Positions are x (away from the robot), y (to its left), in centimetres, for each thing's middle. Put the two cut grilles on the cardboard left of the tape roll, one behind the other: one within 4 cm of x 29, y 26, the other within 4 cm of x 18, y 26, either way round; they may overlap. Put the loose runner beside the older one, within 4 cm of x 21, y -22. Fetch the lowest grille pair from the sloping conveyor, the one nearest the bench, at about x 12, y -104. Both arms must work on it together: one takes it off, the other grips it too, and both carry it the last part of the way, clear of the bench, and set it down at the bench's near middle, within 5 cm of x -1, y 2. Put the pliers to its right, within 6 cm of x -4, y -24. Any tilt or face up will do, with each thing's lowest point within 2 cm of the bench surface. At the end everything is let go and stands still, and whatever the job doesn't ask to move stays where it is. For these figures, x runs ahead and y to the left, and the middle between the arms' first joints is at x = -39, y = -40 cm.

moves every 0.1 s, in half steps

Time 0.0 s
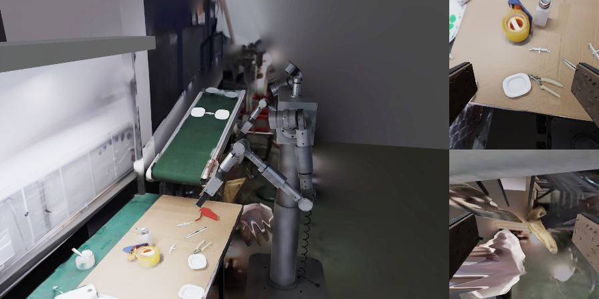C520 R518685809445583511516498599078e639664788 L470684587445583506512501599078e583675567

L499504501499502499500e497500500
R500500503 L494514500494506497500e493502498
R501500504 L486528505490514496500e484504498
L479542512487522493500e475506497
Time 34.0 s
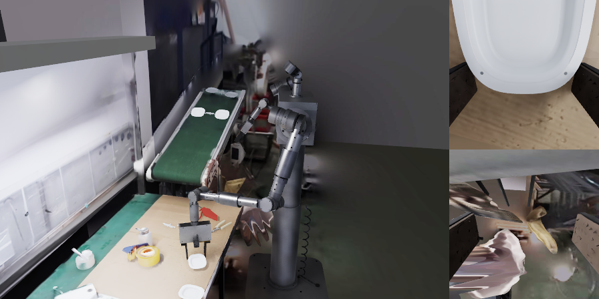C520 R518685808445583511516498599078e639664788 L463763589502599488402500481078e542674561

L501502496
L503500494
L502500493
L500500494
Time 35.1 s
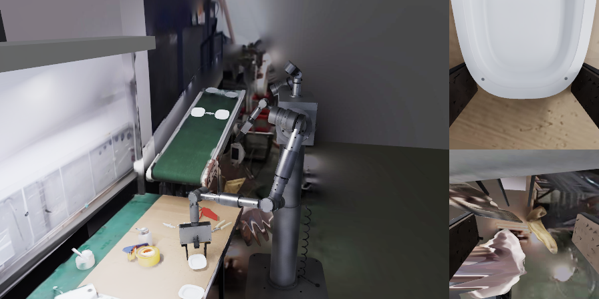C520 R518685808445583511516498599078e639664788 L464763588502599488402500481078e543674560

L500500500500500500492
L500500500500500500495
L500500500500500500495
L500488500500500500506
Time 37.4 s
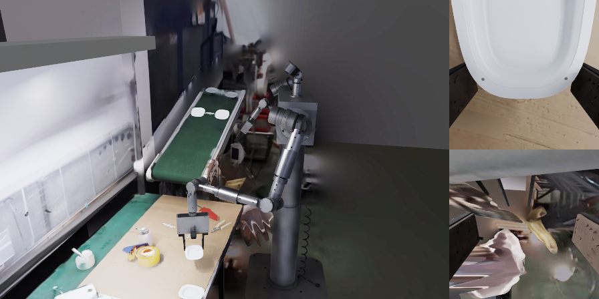C520 R518685808445583511516498599078e639664788 L460749586501599489400500490077e541673557

L468506484500522500500e482494496
L459504481501526501500e479492495
L456504478501530501500e479492493
L452504474500530503500e476490493
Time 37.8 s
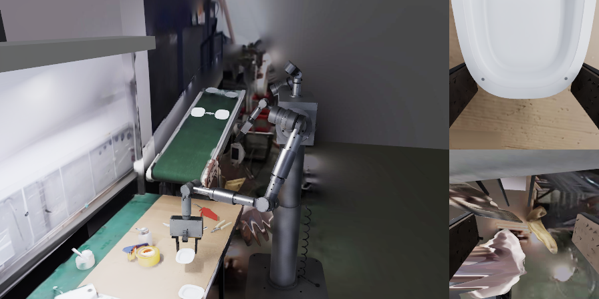C520 R518685808445583511516498599078e639664788 L452750582498599489401500512077e537671555

L448502472500532503500e476490493
L445500470500536503500e473488493
L442498470499538504500e472488491
L441498468499538504500e472486491
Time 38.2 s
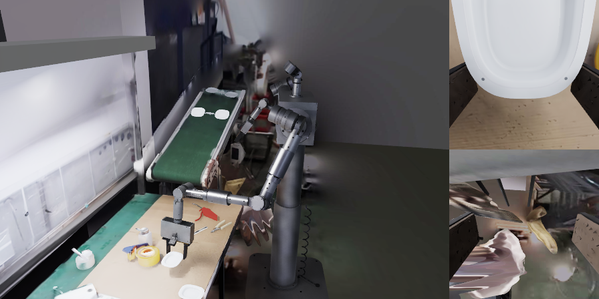C520 R518685808445583511516498599078e639664788 L442751576494599490407498536077e532669554

L438496465499538504500e470486493
L438494462497538506500e472486491
L438494462497540506500e472484491
L440490464497538506500e472484491
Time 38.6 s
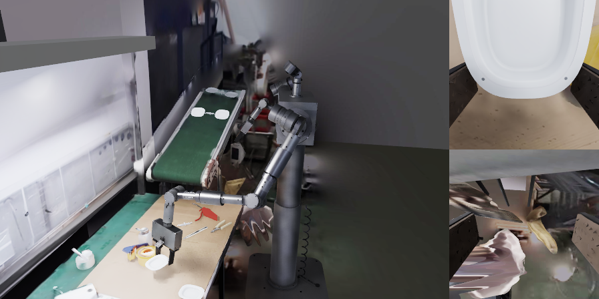C520 R518685808445583511516498599078e639664788 L429750568488599491422496563077e526666552

L441488463496536507500e473484493
L441488463496538507500e475484494
L444486463494536506500e472482494
L448484464494532506500e475482494
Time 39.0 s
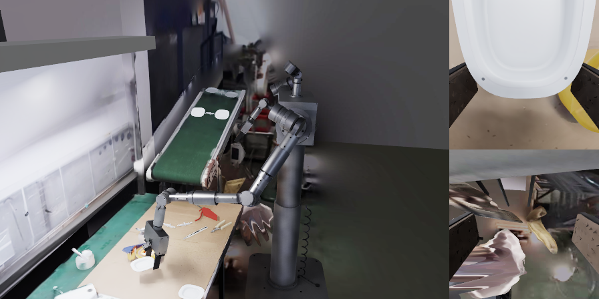C520 R518685808445583511516498599078e639664788 L415748559480598493446495584077e520662551

L450484465494530506500e476484495
L454484467494530506500e479484495
L458484471494528506500e482486496
L462486473494524506500e484488496
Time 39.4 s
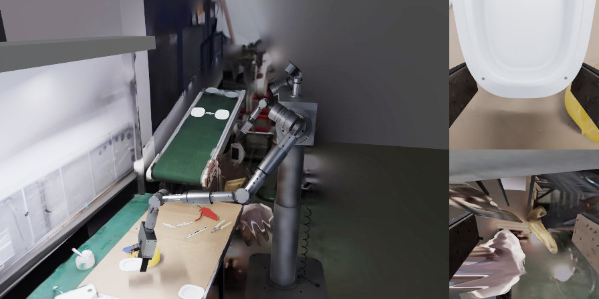C520 R518685808445583511516498599078e639664788 L406745552475597493466498594077e515659550

L466488477494520506500e487488496
L472488480496516504500e490490496
L479490484497512503500e492492497
L486492489497510503500e494494497
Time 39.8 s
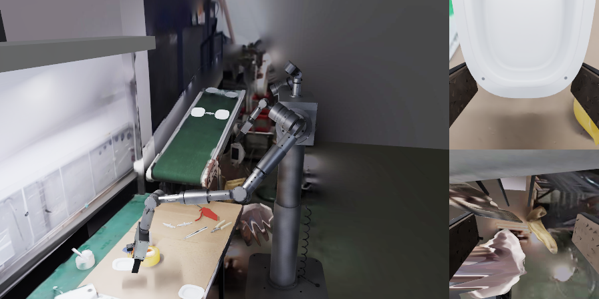C520 R518685808445583511516498599078e639664788 L400742548471596494478500597077e513657549

L492496494499506501500e499498499
L496498499e500500500
L497498500
hold
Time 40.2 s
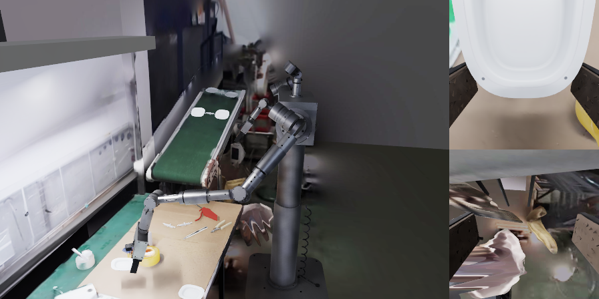C520 R518685808445583511516498599078e639664788 L400742548471595494479500598077e512657549

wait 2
L500512500
L500524500
L501528501
L500528503
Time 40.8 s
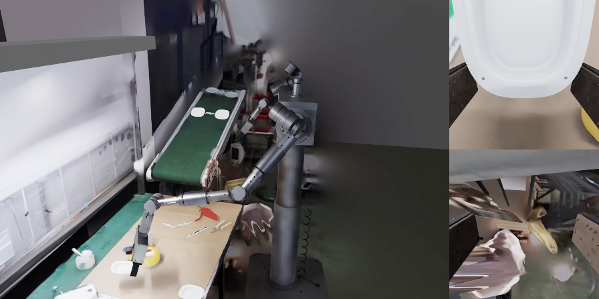C520 R518685808445583511516498599078e639664788 L400746547471595494479500598077e512657550

L499528501
L499524501
L500522500
L500514500
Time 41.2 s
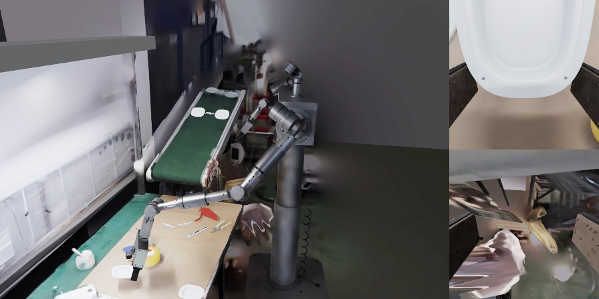C520 R518685808445583511516498599078e639664788 L399751547471595494479500598077e511657552

L500514500
L499518501
L500516503
L500514503
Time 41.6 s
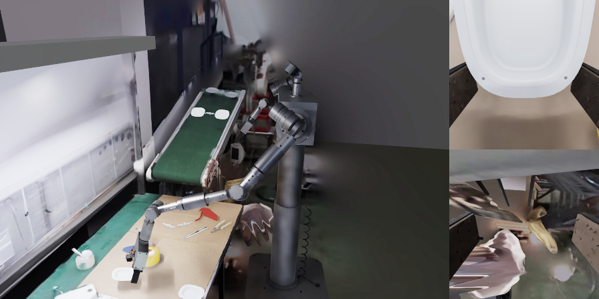C520 R518685808445583511516498599078e639664788 L400755547471595494479500598077e510657553

L500512500
L500510500
L500512500
L499510501
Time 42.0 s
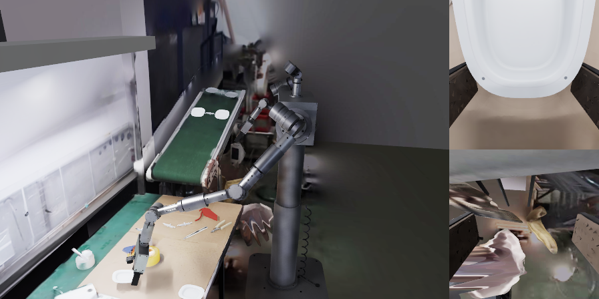C520 R518685808445583511516498599078e639664788 L400757547471595494479500598077e509657554

L499508501
L499508501
L500508500
L500506500
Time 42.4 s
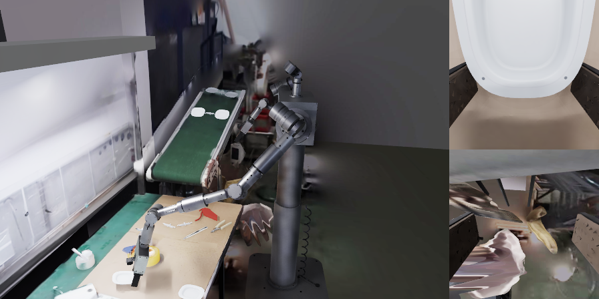C520 R518685808445583511516498599078e639664788 L399759547471595494479500598077e508657555

L500506500
L499504501
L500504503
L500504503
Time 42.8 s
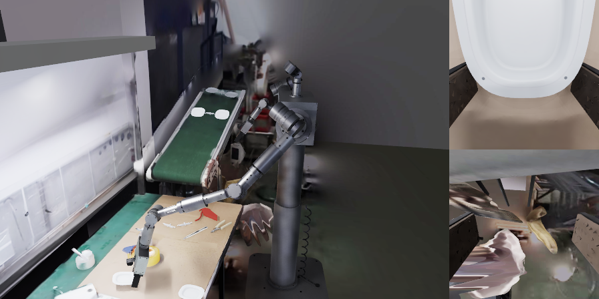C520 R518685808445583511516498599078e639664788 L399760547471595494479500598077e508657556

L500504500
L500504500
L500504500
L499506501
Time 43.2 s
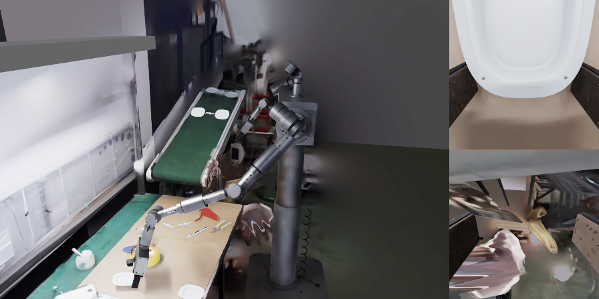C520 R518685808445583511516498599078e639664788 L400761547471595494479500598077e507657556

L499506501
L499504501
L500504500
hold
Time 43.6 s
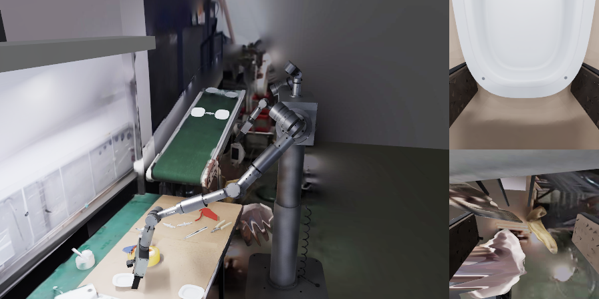C520 R518685808445583511516498599078e639664788 L399762547471595494479500598077e507657557

hold
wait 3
L500500500500500500514
hold
L500498500
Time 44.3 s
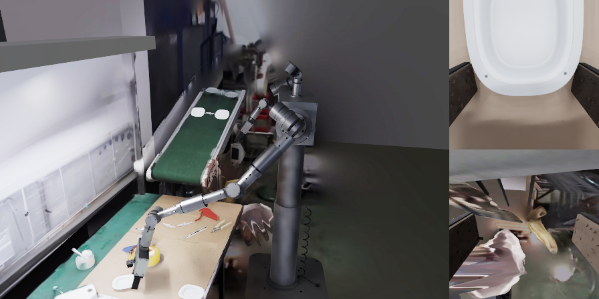C520 R518685808445583511516498599078e639664788 L399762547471595494479500598078e507657557

hold
L503488500
L506476503
L507472502
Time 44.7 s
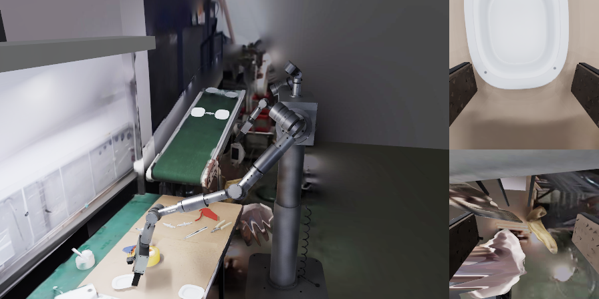C520 R518685808445583511516498599078e639664788 L399759549470595495479499598078e509657555

L510474499
L509474497
L507474499
L508474500
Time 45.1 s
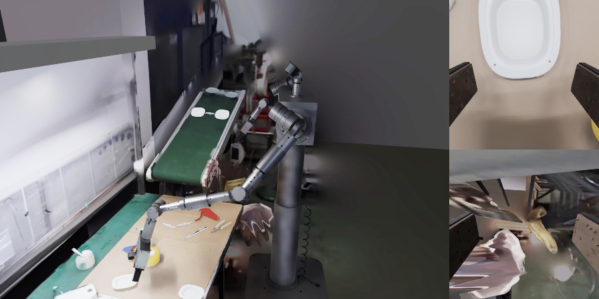C520 R518685808445583511516498599078e639664788 L401754549470595495479499598078e512658552

L507474502
L504488499
hold
hold
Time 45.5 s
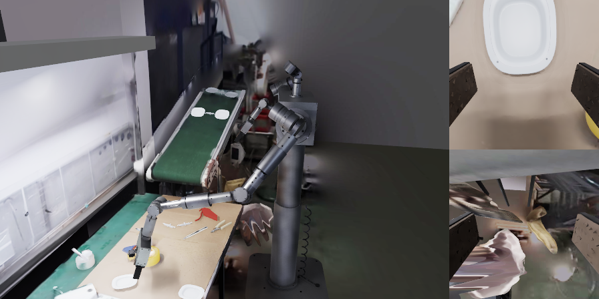C520 R518685808445583511516498599078e639664788 L402751549470595495479499598078e514659551

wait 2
L513504493500502500500e513504493
L544516476499508496500e538510476
L587530457499518493500e567516457
L627536441499524490500e601518440
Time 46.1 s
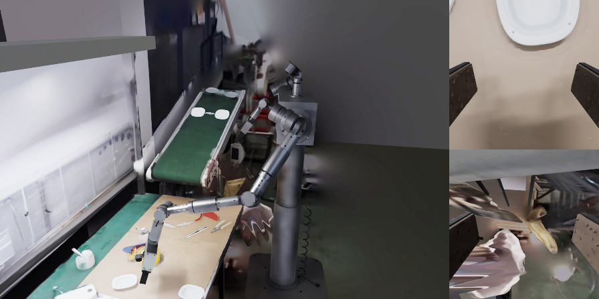C520 R518685808445583511516498599078e639664788 L414754543472596497490501599078e525661544

L658534430497528486500e624510432
L681526427497532486500e641500430
L690512429499534487500e651486431
L690500437500534486500e648472440
